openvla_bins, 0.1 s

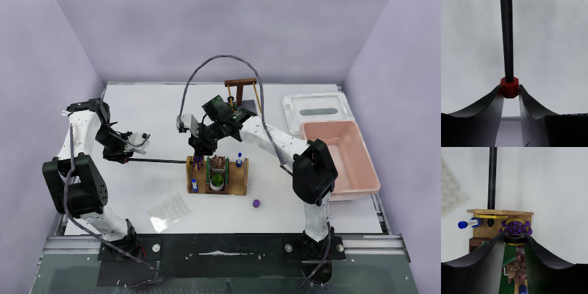R -81 10 932, -73 35 59, 2 -85 53, 26. L -336 40 939, 34 51 79, -5 85 -52, 22. Camera 948, 0 -52 -86

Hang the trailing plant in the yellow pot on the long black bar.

128 133 129 127 129 127 0 128 128 128 128 128 128 0
